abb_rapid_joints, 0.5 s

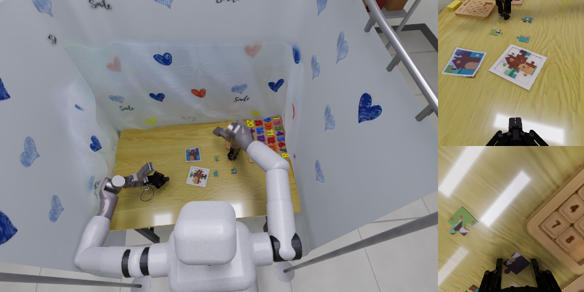R joints 86 8 -128 -38 82 57 32, 559 -152 13, 1 1 -100, 66 -75 0, 40. L joints -18 57 32 -83 -29 2 -61, 433 215 64, 22 -81 -54, -97 -26 -1, 0. Camera -107 -37 1302, 50 -3 -87, -9 -100 -2
T_ROB_R: MoveAbsJ [86.5,8.3,-127.7,-37.9,82.1,57.1,32.2], vmax, fine, tool0;
T_ROB_R: g_MoveTo 40.1;
T_ROB_L: MoveAbsJ [-18.2,57.1,31.8,-83.2,-29.2,2.0,-61.3], vmax, fine, tool0;
T_ROB_L: g_MoveTo 0.0;

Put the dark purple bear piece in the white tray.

T_ROB_R: MoveAbsJ [88.7,11.0,-118.9,-48.6,94.3,64.5,11.9], vmax, fine, tool0;
T_ROB_R: g_MoveTo 34.1;
